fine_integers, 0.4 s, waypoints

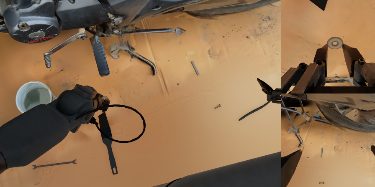R 293 -339 377, 78 20 -59, 23 -97 -1, 101. L 400 136 60, 24 -23 -94, 72 69 1, 24. Camera 122 70 1226, 22 -5 -97, -24 -97 0
29250,-33882,37737,-26859,-3089,-13545,10140,39996,13595,6032,11054,25967,-1735,2357

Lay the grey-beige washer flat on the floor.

29250,-33882,37737,-26859,-3089,-13545,10140,30870,2896,6269,17247,22615,-3034,0
